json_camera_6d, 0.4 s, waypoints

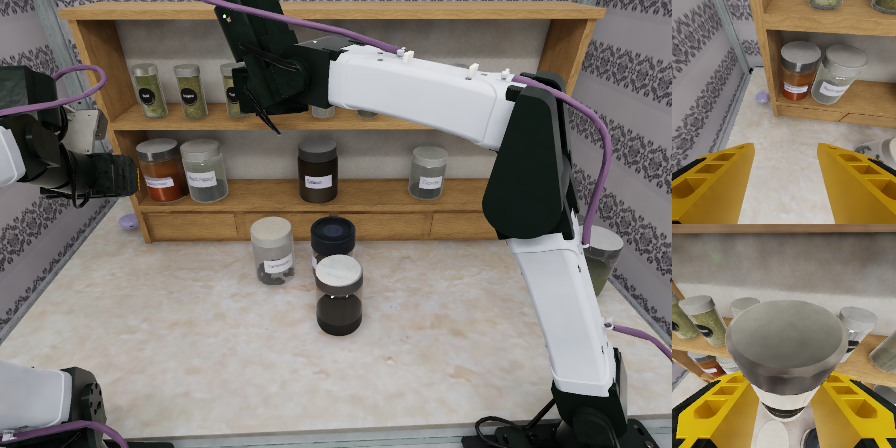R -107 -214 630, -17 -29 94, 98 -12 14, 42. L -371 -67 622, -10 4 99, 99 -7 11, 61. Camera 530, 0 -82 -57
{"right": {"position": [-0.107, -0.214, 0.630], "rotation": [-0.070, -0.949, -0.307, 0.983, -0.118, 0.142], "gripper": 0.042}, "left": {"position": [-0.371, -0.067, 0.622], "rotation": [-0.075, -0.997, 0.031, 0.992, -0.072, 0.107], "gripper": 0.061}}

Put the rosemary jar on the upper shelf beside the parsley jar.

{"right": {"position": [-0.103, -0.216, 0.649], "rotation": [-0.073, -0.950, -0.303, 0.986, -0.114, 0.119], "gripper": 0.000}, "left": {"position": [-0.371, -0.067, 0.622], "rotation": [-0.080, -0.996, 0.028, 0.990, -0.076, 0.115], "gripper": 0.062}}
